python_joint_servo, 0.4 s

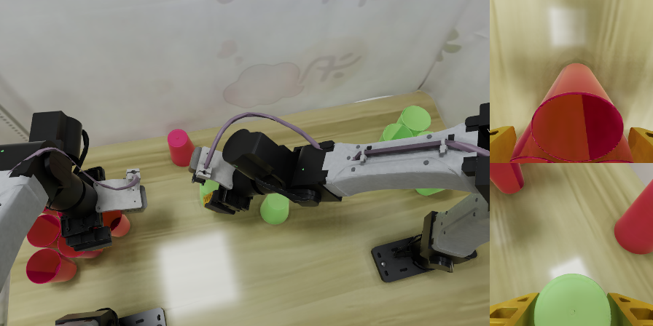R joints 58 98 51 2 -5 -5, 222 68 73, 30 65 -70, 91 -42 0, 45. L joints -9 78 55 -66 1 81, 213 276 94, 1 -1 -100, -100 0 -1, 77. Camera -5 61 713, 37 -10 -92, -25 -97 0
right.servo_j([1.007, 1.705, 0.888, 0.038, -0.085, -0.096])
right.gripper.move(0.045)
left.servo_j([-0.154, 1.360, 0.951, -1.158, 0.016, 1.420])
left.gripper.move(0.077)

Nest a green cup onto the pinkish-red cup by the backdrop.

right.servo_j([1.019, 1.702, 1.267, -0.333, 0.049, 0.045])
right.gripper.move(0.034)
left.servo_j([-0.016, 1.136, 0.987, -1.303, 0.119, 1.260])
left.gripper.move(0.078)
